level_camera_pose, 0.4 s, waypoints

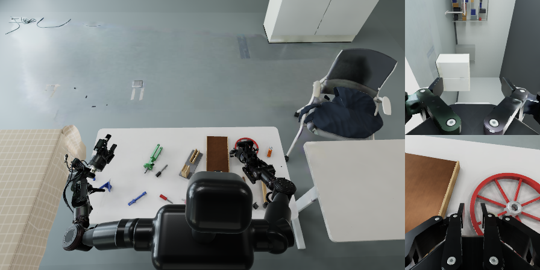R 235 1232 692, -14 71 69, 98 0 19, 27. L -435 986 604, 32 0 95, 0 -100 0, 88. Camera 1267, 1 84 54, 100 -2 0
R559808423486571569598500519027 L391746401532500595500400500088

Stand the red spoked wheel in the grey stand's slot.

R558812426487571569598500519026
